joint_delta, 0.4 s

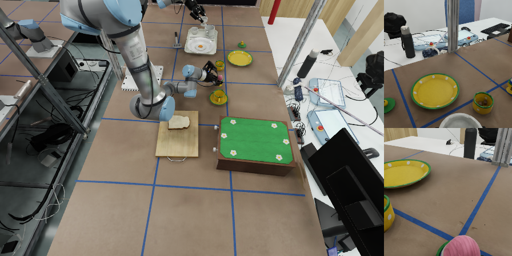R joints 21 -52 66 -22 65 41, 548 -35 40, 72 40 -57, 48 -88 0, 52. L joints -27 -72 -121 -161 -71 -40, 422 360 265, 70 -43 -57, -53 -85 0, 53. Camera 400 -1124 1003, -2 57 -82, 100 5 0

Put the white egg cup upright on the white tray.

R500500501499500500519 L502507507488504497460
